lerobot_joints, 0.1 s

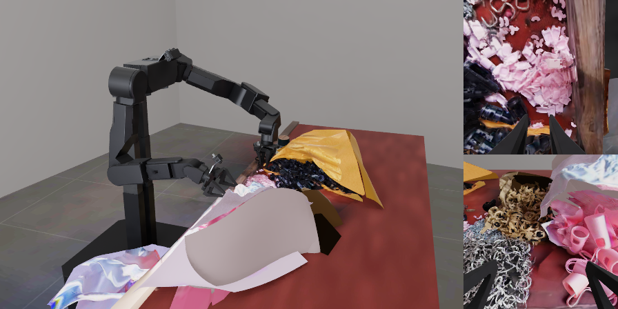R joints 5 4 -2 -106 -4 -1 33, 437 -238 98, 92 -3 -38, -3 -100 0, 100. L joints 63 -24 -79 64 53 -59 -64, 472 115 78, -5 -12 -99, -98 17 3, 23. Camera 990 -1728 819, -32 88 -34, 94 34 0
{"right_j1.pos": 5.0, "right_j2.pos": 4.5, "right_j3.pos": -2.0, "right_j4.pos": -105.7, "right_j5.pos": -4.2, "right_j6.pos": -1.2, "right_j7.pos": 33.2, "right_grip.pos": 100, "left_j1.pos": 63.3, "left_j2.pos": -24.5, "left_j3.pos": -79.4, "left_j4.pos": 64.4, "left_j5.pos": 52.9, "left_j6.pos": -59.1, "left_j7.pos": -63.6, "left_grip.pos": 23}

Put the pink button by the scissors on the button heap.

{"right_j1.pos": 5.0, "right_j2.pos": 4.5, "right_j3.pos": -2.0, "right_j4.pos": -105.7, "right_j5.pos": -4.2, "right_j6.pos": -1.2, "right_j7.pos": 33.2, "right_grip.pos": 99, "left_j1.pos": 65.3, "left_j2.pos": -28.7, "left_j3.pos": -81.2, "left_j4.pos": 68.8, "left_j5.pos": 53.9, "left_j6.pos": -64.0, "left_j7.pos": -65.5, "left_grip.pos": 25}
